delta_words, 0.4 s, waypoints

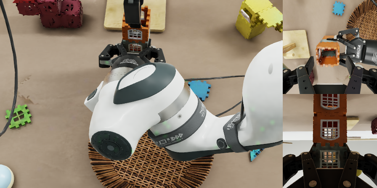R -12 754 575, 10 41 91, -99 0 11, 54. L -9 644 572, 3 100 1, -11 2 -99, 72. Camera 867, 0 86 51, 100 0 0

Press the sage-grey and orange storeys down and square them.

R right 0 tipaway 0 close 40 L left 2 down 1 away 5 tipnear 1 cw 1 tipleft 1 open 1
